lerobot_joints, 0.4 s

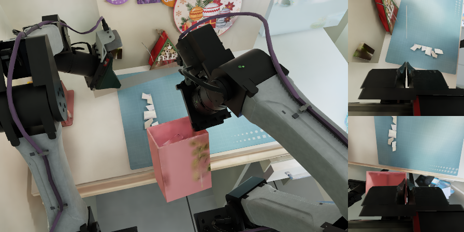R joints 21 57 54 -61 4 13, 187 -100 153, 43 11 -90, 14 -99 -5, 3. L joints 1 122 89 -50 55 72, 412 59 56, 8 -82 -57, -97 -20 14, 2. Camera -120 28 706, 52 -13 -85, -21 -98 2
{"right_j1.pos": 21.2, "right_j2.pos": 56.8, "right_j3.pos": 53.7, "right_j4.pos": -60.9, "right_j5.pos": 3.5, "right_j6.pos": 12.9, "right_grip.pos": 3, "left_j1.pos": 0.8, "left_j2.pos": 122.5, "left_j3.pos": 88.7, "left_j4.pos": -49.7, "left_j5.pos": 54.9, "left_j6.pos": 72.0, "left_grip.pos": 2}

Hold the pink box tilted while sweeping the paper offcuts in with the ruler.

{"right_j1.pos": 36.4, "right_j2.pos": 62.4, "right_j3.pos": 53.8, "right_j4.pos": -64.8, "right_j5.pos": 10.9, "right_j6.pos": 34.3, "right_grip.pos": 0, "left_j1.pos": 1.5, "left_j2.pos": 131.9, "left_j3.pos": 102.0, "left_j4.pos": -62.4, "left_j5.pos": 57.5, "left_j6.pos": 85.5, "left_grip.pos": 0}
